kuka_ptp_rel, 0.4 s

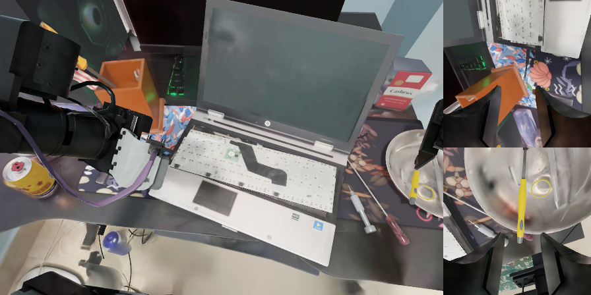R joints -7 95 78 -63 7 16, 302 -328 119, 16 -15 -98, -41 -91 7, 44. L joints -13 65 62 -58 20 92, 266 193 192, 38 -44 -81, -83 23 -51, 43. Camera 62 4 547, 49 11 -86, 12 -99 -6

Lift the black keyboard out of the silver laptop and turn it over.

R: PTP_REL {A1 -1.78, A2 2.23, A3 0.57, A4 0.15, A5 -1.20, A6 1.76}
R: GRIP(43.3)
L: PTP_REL {A1 -0.04, A2 0.08, A3 0.16, A4 -0.24, A5 -0.17, A6 0.06}
L: GRIP(43.3)
